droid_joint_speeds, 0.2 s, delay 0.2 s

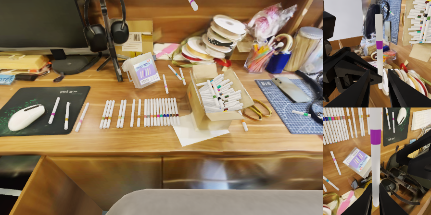R joints -89 27 -54 -51 30 -72 -85, 526 -8 359, -1 67 -74, 0 74 67, 8. L joints -93 42 -68 -64 17 -76 -39, 490 31 375, 0 -89 -46, 0 46 -89, 23. Torso joints 451. Base. Camera 65 59 441, 70 1 -71, 1 -100 0

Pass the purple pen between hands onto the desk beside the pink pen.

[-0.01, 0.01, -0.03, -0.02, -0.04, 0.00, 0.07, 1.00, 0.00, 0.00, 0.00, 0.00, 0.03, 0.00, 0.00, 0.74, 0.000, 0.000, 0.000, 0.00]
